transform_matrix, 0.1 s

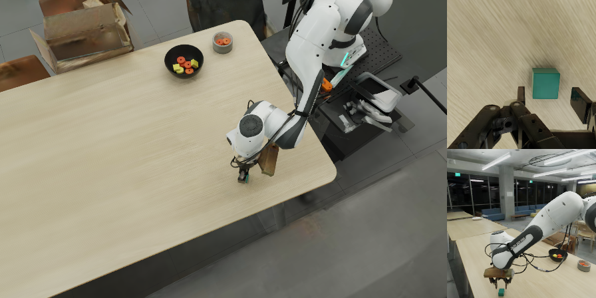R 659 271 53, -1 0 -100, 72 69 0, 51. Camera 1014 682 1303, -25 -38 -89, -85 53 0
matrix: -0.694 0.720 -0.005 0.659 0.720 0.694 0.001 0.271 0.004 -0.003 -1.000 0.053; gripper: 0.051

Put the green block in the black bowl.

matrix: -0.694 0.720 -0.006 0.658 0.720 0.694 0.001 0.273 0.005 -0.004 -1.000 0.039; gripper: 0.050
